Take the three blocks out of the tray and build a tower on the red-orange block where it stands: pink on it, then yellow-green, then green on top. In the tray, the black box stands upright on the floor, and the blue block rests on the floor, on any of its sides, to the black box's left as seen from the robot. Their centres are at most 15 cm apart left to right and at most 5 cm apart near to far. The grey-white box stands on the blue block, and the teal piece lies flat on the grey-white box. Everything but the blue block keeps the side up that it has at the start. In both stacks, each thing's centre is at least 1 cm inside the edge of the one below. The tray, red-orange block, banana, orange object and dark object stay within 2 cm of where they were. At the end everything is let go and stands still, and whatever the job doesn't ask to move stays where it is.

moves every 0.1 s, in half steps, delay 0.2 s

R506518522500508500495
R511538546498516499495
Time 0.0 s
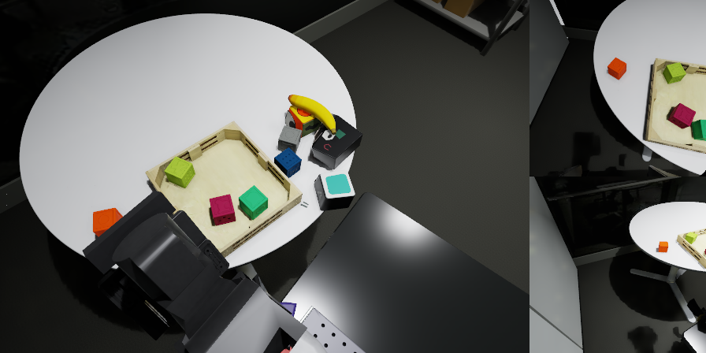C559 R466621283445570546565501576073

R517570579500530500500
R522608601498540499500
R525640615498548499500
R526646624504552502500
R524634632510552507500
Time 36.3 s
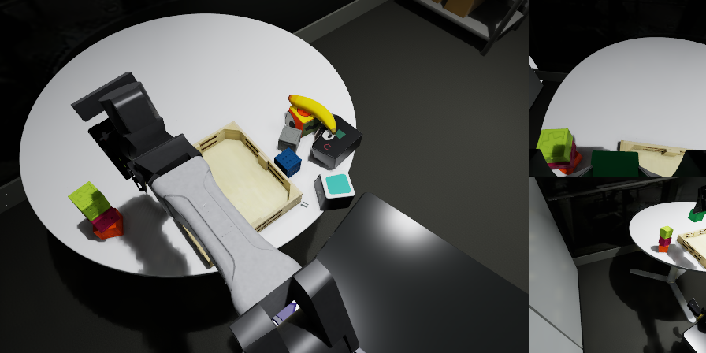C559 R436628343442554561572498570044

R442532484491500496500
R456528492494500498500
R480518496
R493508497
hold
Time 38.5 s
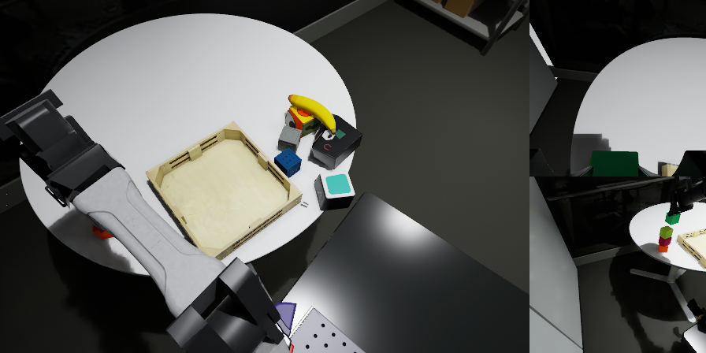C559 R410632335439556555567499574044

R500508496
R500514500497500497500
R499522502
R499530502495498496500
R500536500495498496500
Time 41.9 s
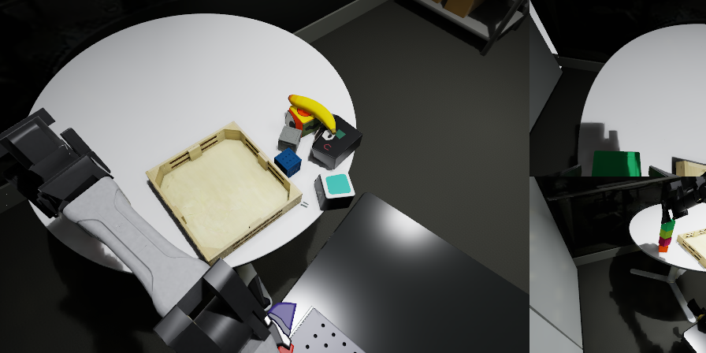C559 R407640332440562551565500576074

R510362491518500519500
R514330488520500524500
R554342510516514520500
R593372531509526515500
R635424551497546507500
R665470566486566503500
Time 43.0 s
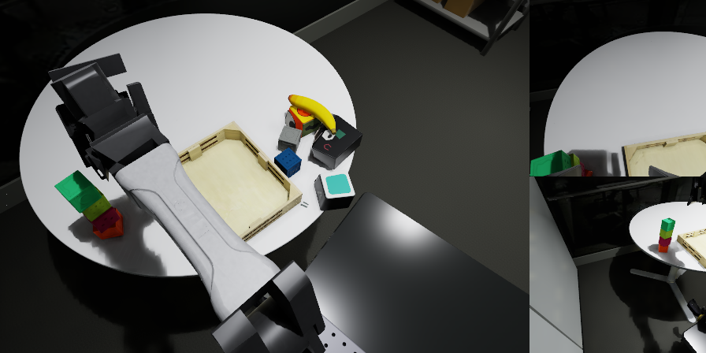C559 R437621346460557572590507544074

R662570538487602495500
R665576542492604492500
R668592545496604490500
R669618543495600485500
R666632538495596481500
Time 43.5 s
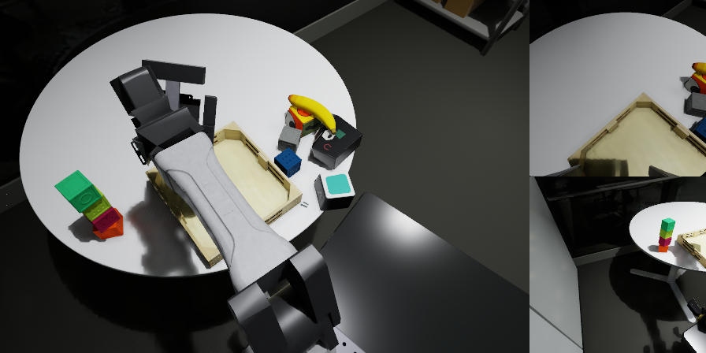C559 R464631356503562578599510488074

R663628534499590478500
R659614535503584477500
R646586536511572479500
R633566535515564480500
R614548529511548485500
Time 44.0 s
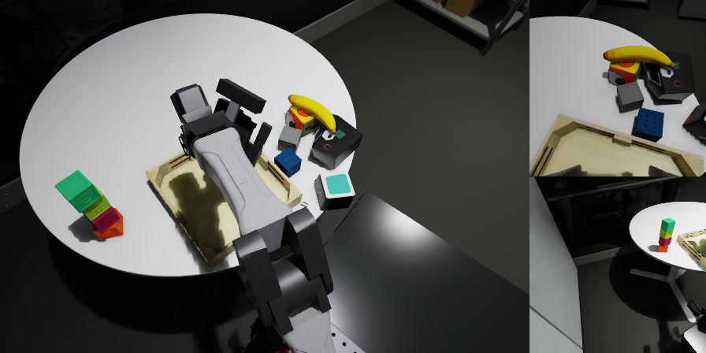C559 R492655366548561563579502438074

R597540528507536488500
R575534517500524489500
R561532511498518490500
R538524503498512490500
R522518494495508491500
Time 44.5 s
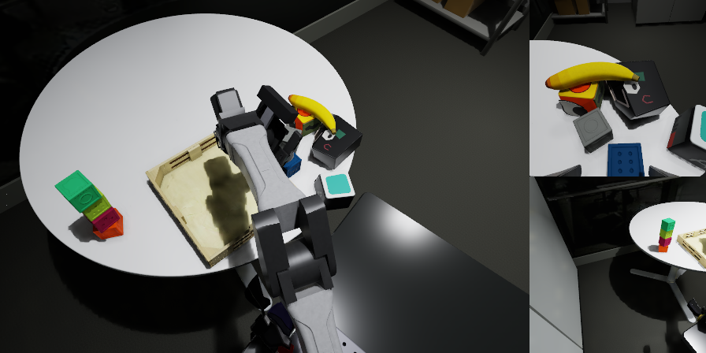C559 R511664373565555552561503421074

R514512493497506492500
R509510493497506492500
R509510493497506492500
R510510491497506492500
R508512491494504493500
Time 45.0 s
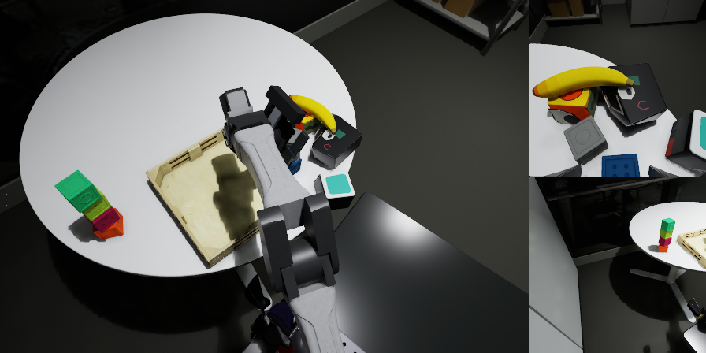C559 R515666374567555550558503419074

R507510490493502495500
R502506494
hold
R497496501
R497496503
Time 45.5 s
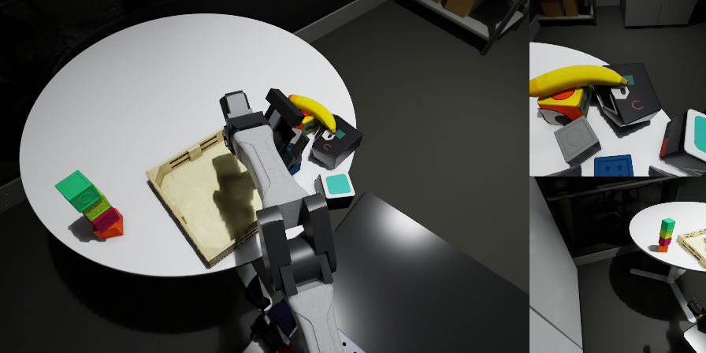C559 R516667373570554547556498417074

R497498503
hold
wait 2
R499504508504494502500
R501510518508486501500
R502512520510482502500
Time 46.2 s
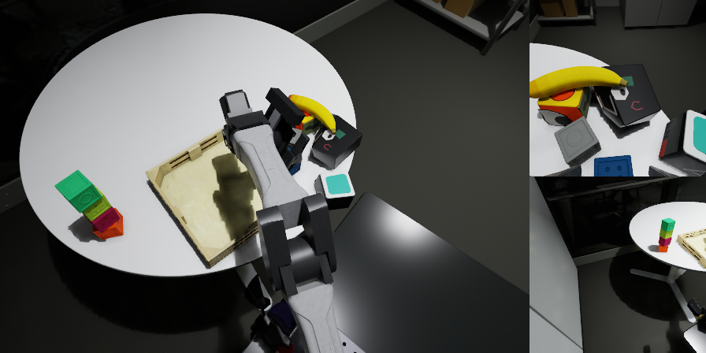C559 R516667373570554547556499417074

R504490528514480504500
R495446542522484509500
R490424544523486512500
R494430534519490510500
R499438523516494509500
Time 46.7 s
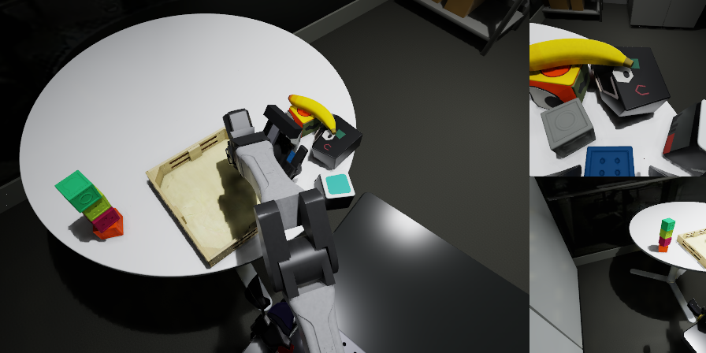C559 R516678372568553550562495422074

R501444518512494507500
R503448514510496507500
R501448513510496507500
R501456513511498505500
R497472507507498503500
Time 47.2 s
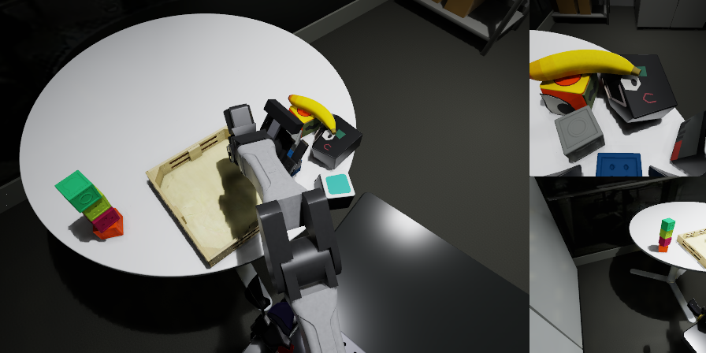C559 R516674375566553554564499423074

R497494503
R497512497
R499518493494500500500
R500516494
R500516494
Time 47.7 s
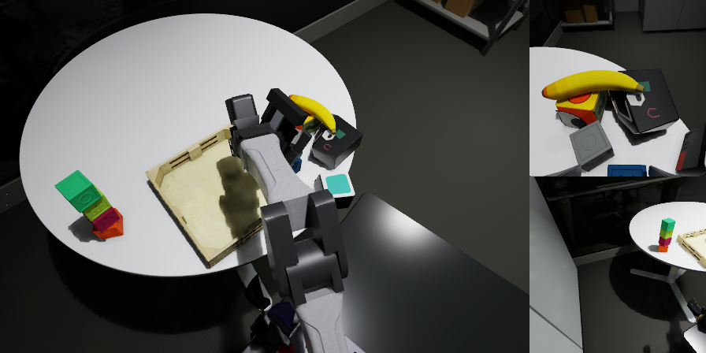C559 R516667377564551558565506424074

R500516494
R500516494
R502516494
R502514494
R502512496
R501512498
R500510500
R499508502
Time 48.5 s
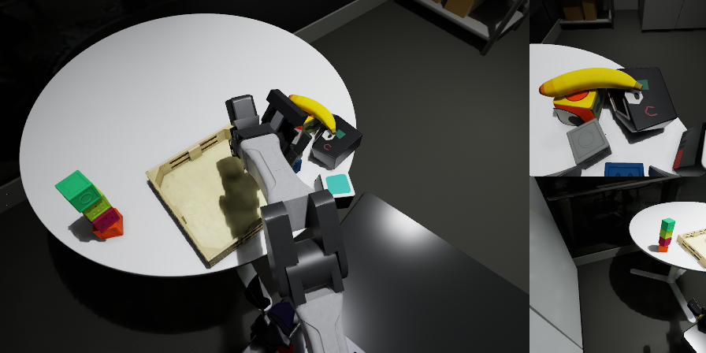C559 R516668376564552557565504424074

R499508502
R499504502
hold
R499496502
R499496502
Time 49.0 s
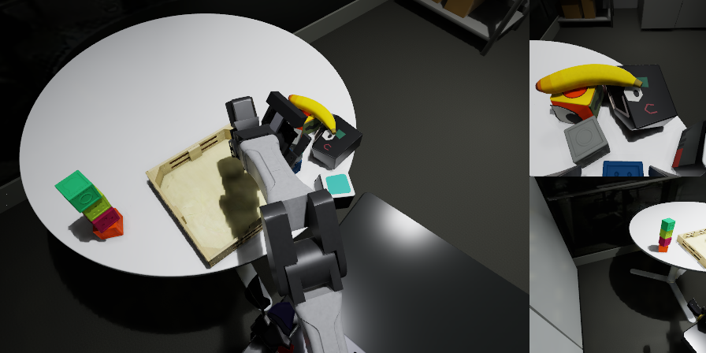C559 R516669376564552556565502424074

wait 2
R503508499498500499500
R502518496
R502530494494500498500
R502540494493500497500
R503546493493500497500
R503540493493500497500
R502526496
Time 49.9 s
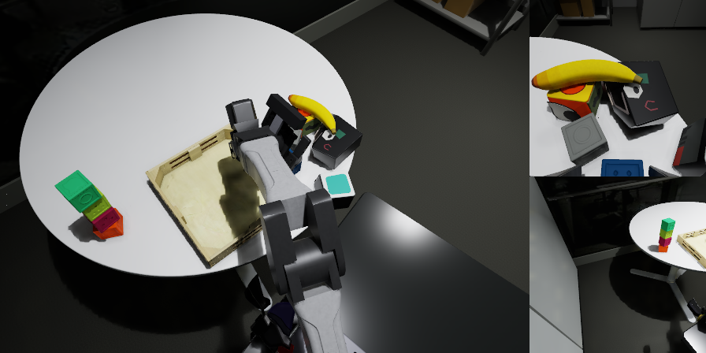C559 R516673376564553555565501424074

R501516498
R501510498
R503506499
R503506499
R503506499
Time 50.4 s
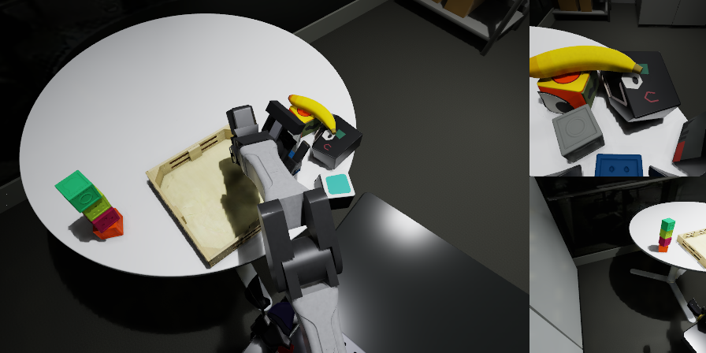C559 R516677375565554554565498424074

R500506500
R500506500
R500506500
R503506499
R503506499
R503506499
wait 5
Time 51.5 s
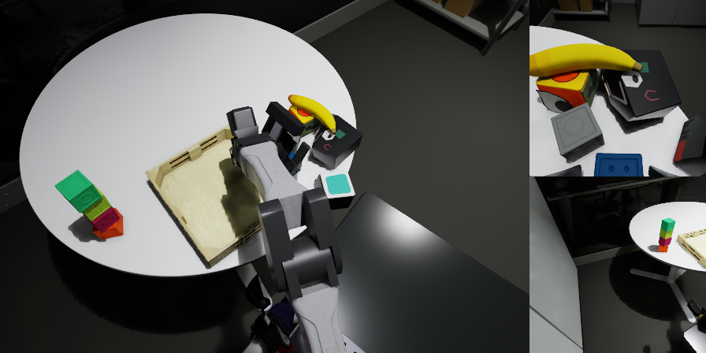C559 R517677375565554554565499424074

R500498500498500499465
R500496500498500499465
R508484492498500499478
R514472488
R512434488506502500500
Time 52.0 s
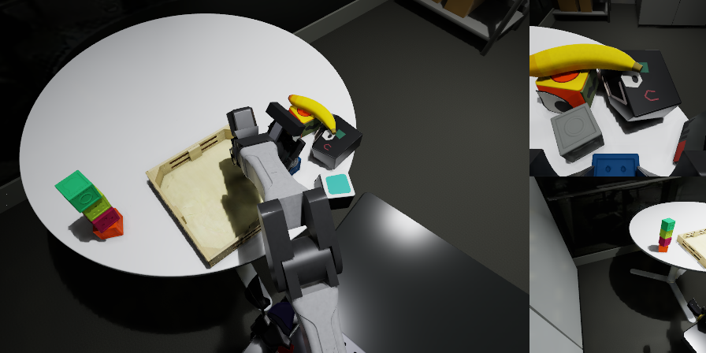C559 R517678375565554554565499424042

R509398489512502503500
R508346491518496508506
R506296500528490512500
R479274493530470517500
R451278488530452521500
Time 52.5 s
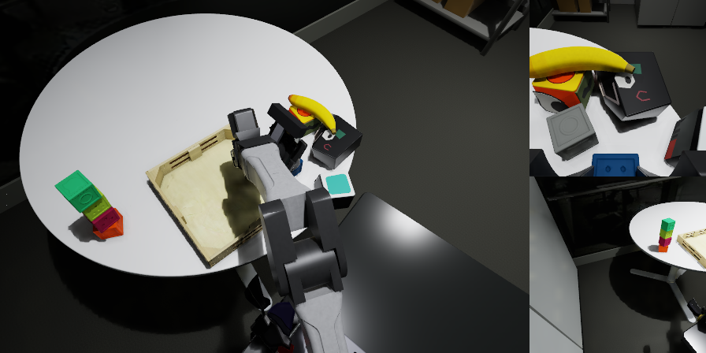C559 R518673372565554554565499424043

R415334466521430518500
R391392454512416514500
R374436444508406506500
R359454443510398502500
R360444445520396500500
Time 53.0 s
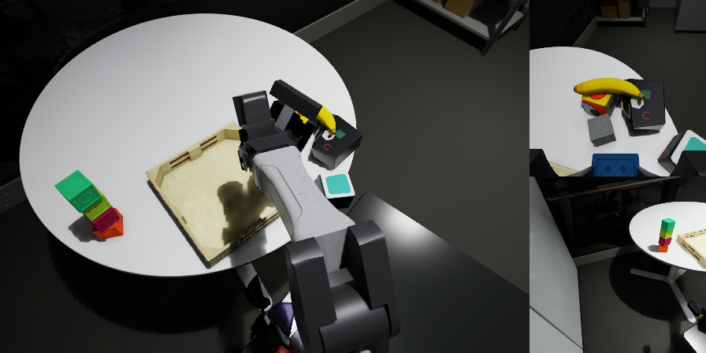C559 R511649364541554573583511445043

R364424451528396501500
R365406454539396499500
R362400452548394499500
R357420444549392497500
R355444437548392494500
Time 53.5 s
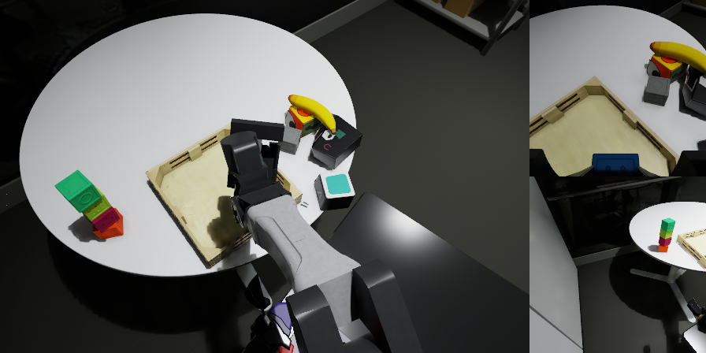C559 R491654348495556583600508500043

R383486453538408492500
R412518467527426492500
R444530489516450494500
R461550499505468493500
R474550495498480495500
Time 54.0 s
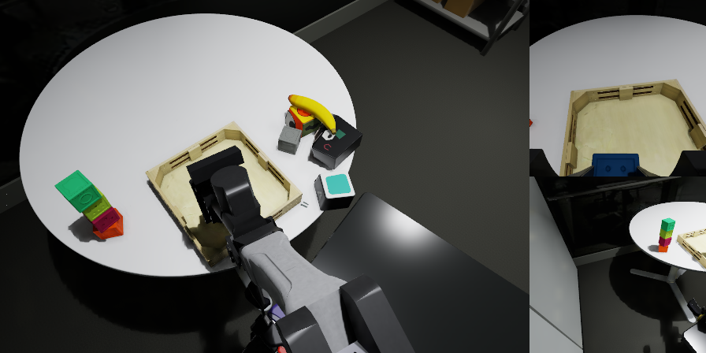C559 R472658338454547575586501552043

R477534497499486497500
R478504501504490500500
R478482506507490503500
R477472508509490504500
R479470508509492504500
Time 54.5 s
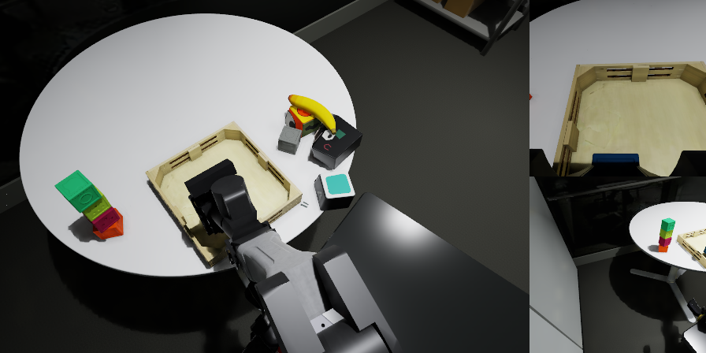C559 R471671336451553569581500558043

R479472508509492504500
R479472508509492504500
R480472507509492504500
R483474508507494505500
R490476509507498505500
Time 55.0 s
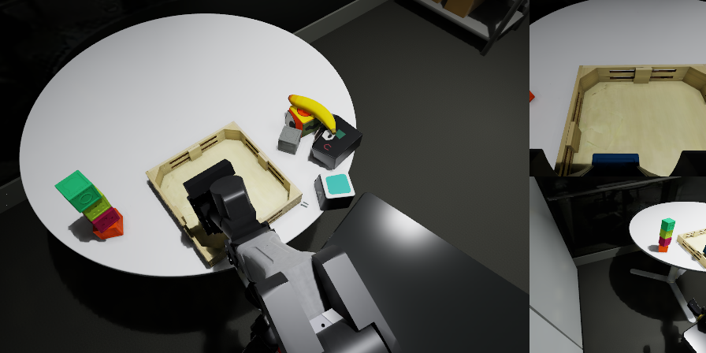C559 R470671336449553568580499560043

R494480508506500502500
R497484507
R498488504
R501490503
R502494501
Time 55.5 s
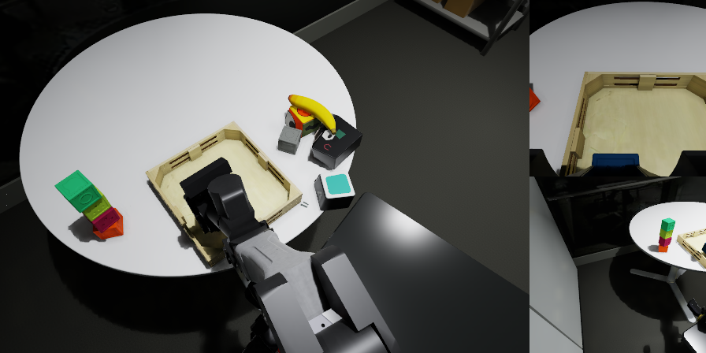C559 R468669337447550568579499562043

R502494501
R502494501
R502494501
R502494501
R502494501
R502494501
R502494501
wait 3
R503504499
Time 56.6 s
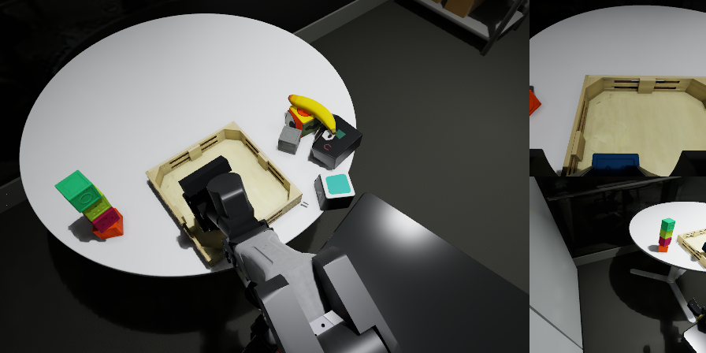C559 R468668337447549569579499562043

R501504498
R503516497496500498500
R505528493493500497500
R504540491491500496500
R507550490489500495500
R507556490487500495500
R507560488487500495500
R507562488485500494500
R507562488485500494500
R507558488487500495500
R507556490487500495500
R507554490487500495500
R507554490487500495500
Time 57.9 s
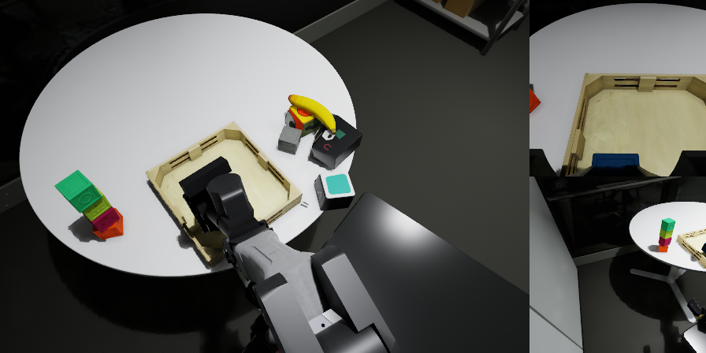C559 R468669337447550569579499562043

R508548491489500495500
R505528493493500497500
R504510495
R503502497
R503502497
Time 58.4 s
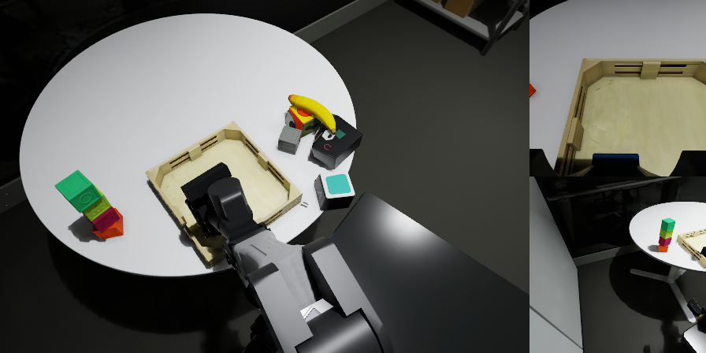C559 R468675336448554566579500562043

hold
R502502496
R502502496
hold
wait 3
R498498499500500500526
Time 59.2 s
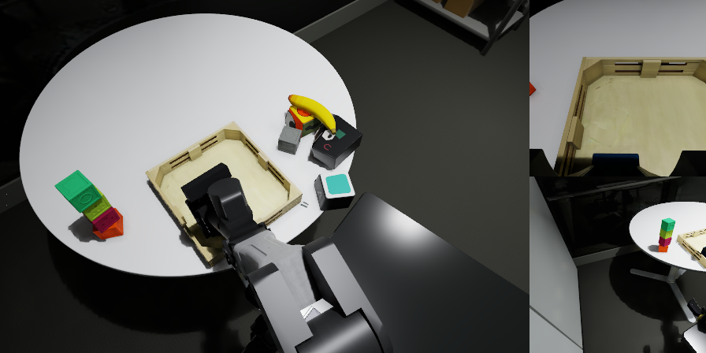C559 R469675335448555566579500562043

R498498499500500500526
R500498500502500501517
hold
hold
hold
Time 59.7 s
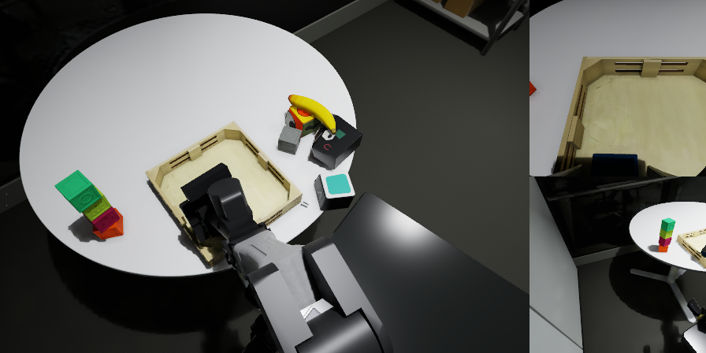C559 R469675335448555566579500562070

R498478504506500502500
R497458507509500504500
R495430511517500507500
R492404514521500511500
R493390517523500512500
R495394513523500512500
R532418542514516508500
R569438573506532507500
R604458607490558502500
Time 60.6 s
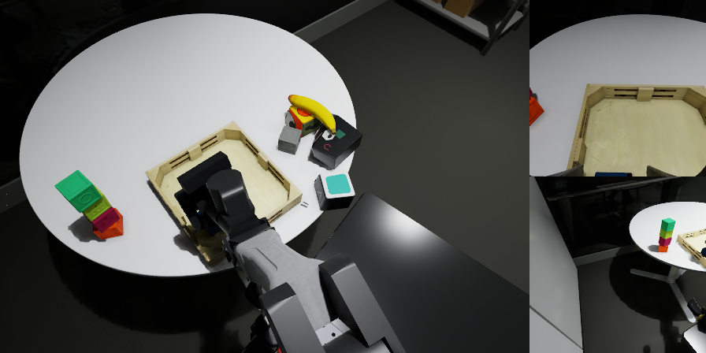C559 R467662338446546571579498562070

R626472627478578501500
R625506620466588499500
R625552599454592496500
R623590574448590493500
R624600561450588490500
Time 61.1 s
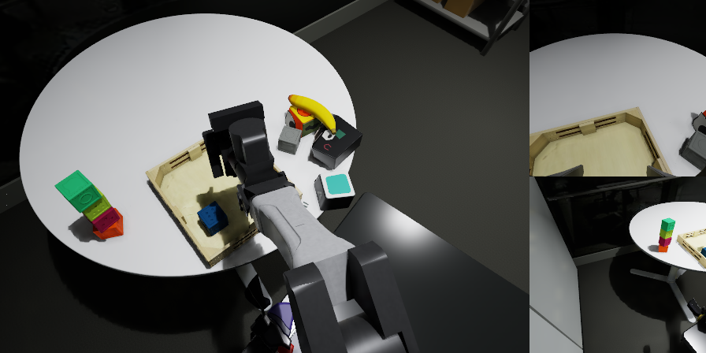C559 R484648362471544585595502532070

R624592557459582489500
R624578557469576491500
R615566551481562494500
R606560547487548495500
R585552534491534496500
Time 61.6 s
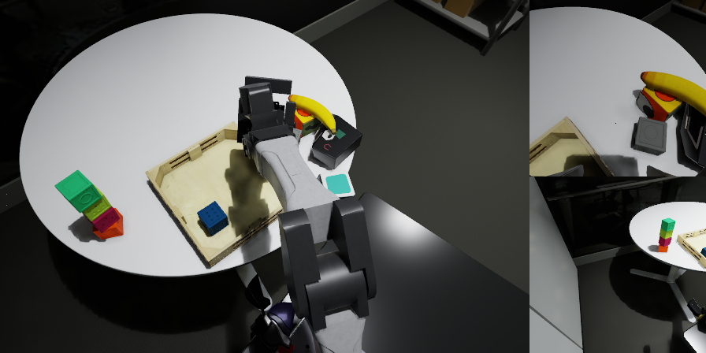C559 R503659381510560579599502486070

R566546530495526496500
R538536512496518498500
R522526505496512498500
R512520498496510498500
R507518499496508498500
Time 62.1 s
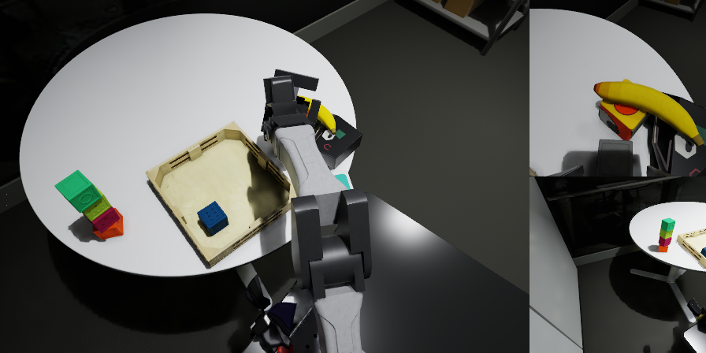C559 R517665388524562575595501470070

R507520499496508498500
R507522499496508498500
R505520498496506498500
R504516495496504498500
R502508496
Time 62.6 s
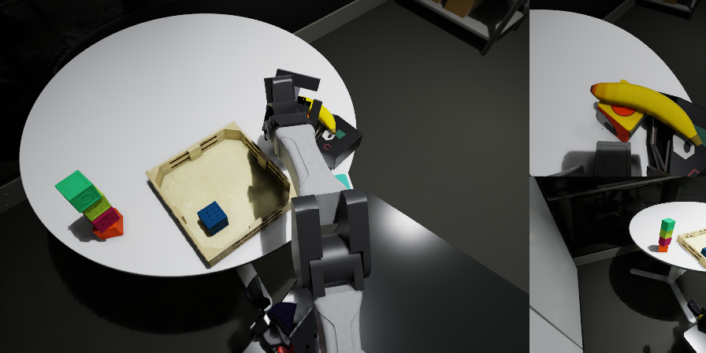C559 R518666389525562574595501468070

hold
R499496502
R497496503
R497496503
R497496503
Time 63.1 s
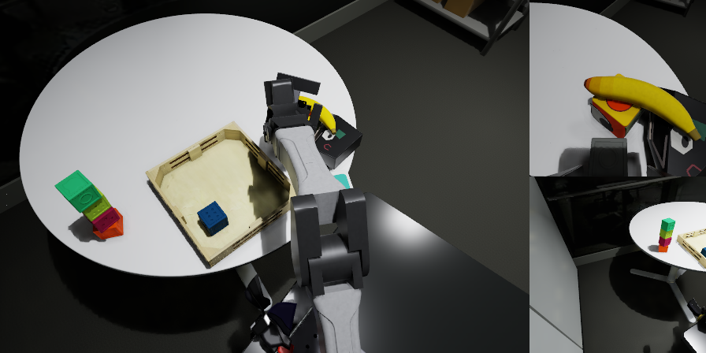C559 R518668388527563573594499466070

R497496503
R497496503
R497496503
R497496503
R497496501
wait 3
R497500518504500500500
R497504533508500501500
R497506542509500499500
R500514537506500500500
R502528520
R505540504496500498500
R506548496493500497500
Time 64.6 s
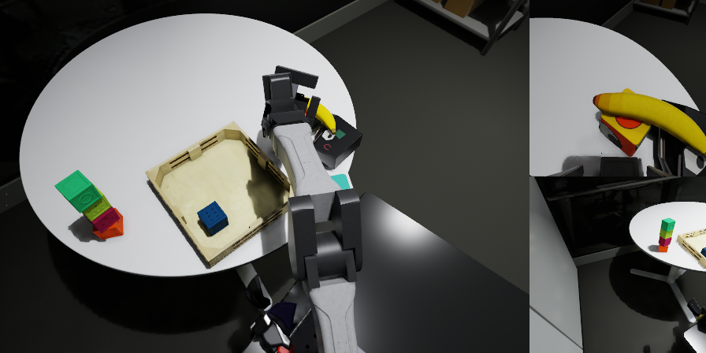C559 R517667394526559577594502466070

R505556493490500498500
R505556493490500498500
R507550494492500499500
R506534496494500498500
R505522498
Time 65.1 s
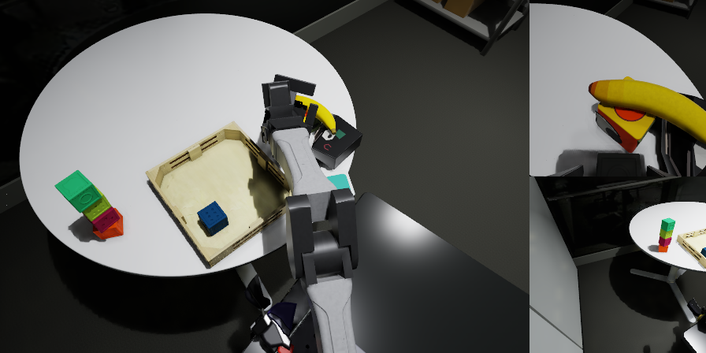C559 R517675394527562574594500466070

R505516498
R504514500
R504514500
R504514500
R504514500
R504514500
R504514500
R504510500
R504502502
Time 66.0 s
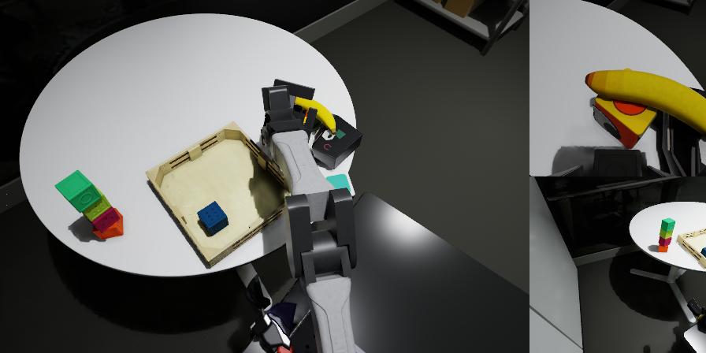C559 R517678393527563573594499466070

R504498502
R504498502
R504498502
hold
hold
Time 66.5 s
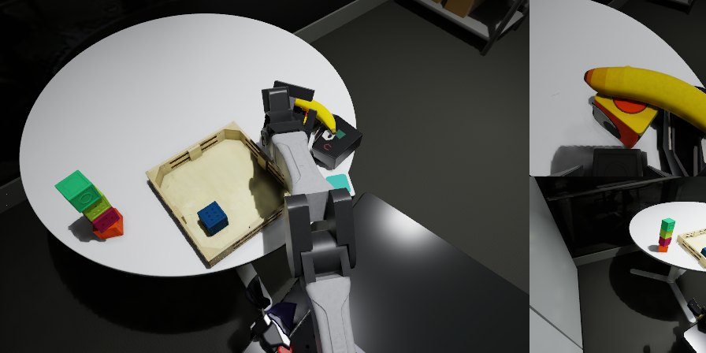C559 R517678393527563573594499466070

R503502497
R503502497
R503502497
hold
hold
